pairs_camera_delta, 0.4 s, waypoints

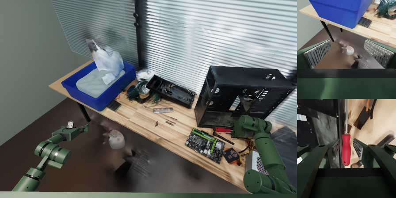R 558 218 992, 3 26 96, -6 96 -26, 37. L -434 169 909, -2 -9 100, 100 2 2, 85. Base. Camera 903, 0 -69 -72

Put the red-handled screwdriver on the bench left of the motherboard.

R: position x=-1 y=+1 z=+4 grip=+3 | base forward=+0 left=+0 turn_left=+0.0
